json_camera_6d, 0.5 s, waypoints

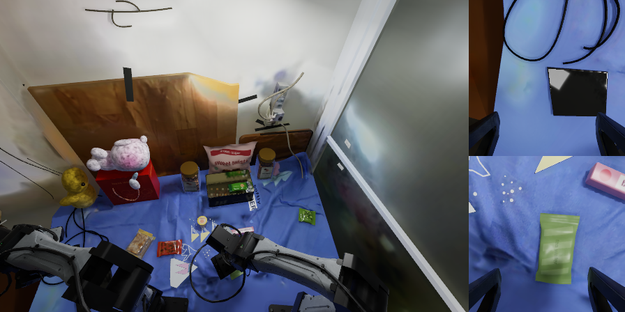R -17 354 731, -19 48 85, 84 -36 40, 78. L -515 331 623, -28 60 75, 87 -17 46, 89. Camera 864, 3 -67 -74
{"right": {"position": [-0.017, 0.354, 0.731], "rotation": [-0.502, -0.796, 0.338, 0.843, -0.364, 0.397], "gripper": 0.078}, "left": {"position": [-0.515, 0.331, 0.623], "rotation": [-0.399, -0.785, 0.474, 0.872, -0.166, 0.460], "gripper": 0.089}}

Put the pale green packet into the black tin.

{"right": {"position": [-0.001, 0.369, 0.743], "rotation": [-0.443, -0.822, 0.356, 0.881, -0.326, 0.343], "gripper": 0.077}, "left": {"position": [-0.515, 0.331, 0.623], "rotation": [-0.399, -0.785, 0.474, 0.872, -0.166, 0.461], "gripper": 0.090}}
